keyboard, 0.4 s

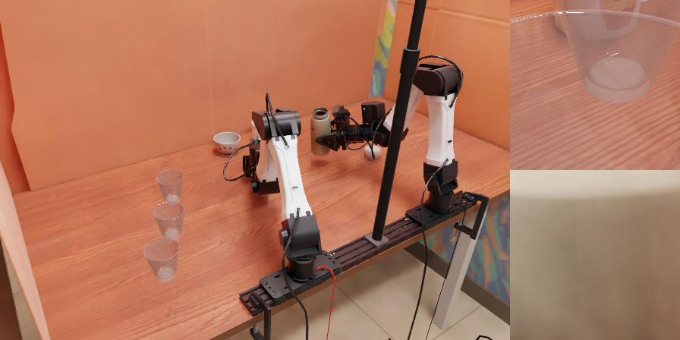R 224 658 1314, -93 19 33, 29 -18 94, 66. L 20 742 1284, 3 21 98, 100 1 -3, 72. Camera 782, 0 52 85, 100 0 0

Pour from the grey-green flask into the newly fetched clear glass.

R> d20 f11 s1 k2 e1 j4 x6 L> d1 x7
